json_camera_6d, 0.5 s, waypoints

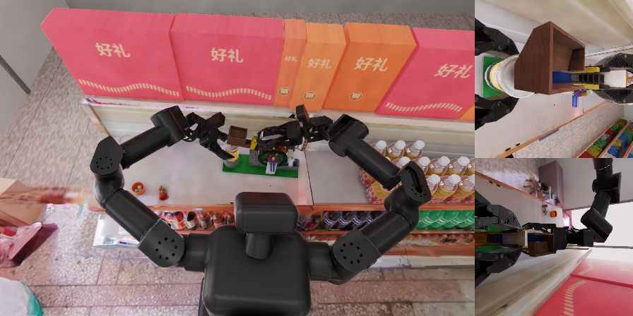R 93 -76 1089, -92 14 37, 8 -85 52, 34. L -22 -29 1185, 68 43 59, -9 85 -52, 59. Camera 1088, 1 -53 -85
{"right": {"position": [0.093, -0.076, 1.089], "rotation": [-0.387, -0.512, -0.767, 0.082, -0.848, 0.524], "gripper": 0.034}, "left": {"position": [-0.022, -0.029, 1.185], "rotation": [0.727, -0.298, -0.619, -0.090, 0.852, -0.516], "gripper": 0.059}}

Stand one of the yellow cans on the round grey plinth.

{"right": {"position": [0.087, -0.077, 1.087], "rotation": [-0.475, -0.495, -0.728, 0.077, -0.847, 0.526], "gripper": 0.023}, "left": {"position": [-0.022, -0.029, 1.185], "rotation": [0.727, -0.299, -0.618, -0.089, 0.851, -0.517], "gripper": 0.047}}
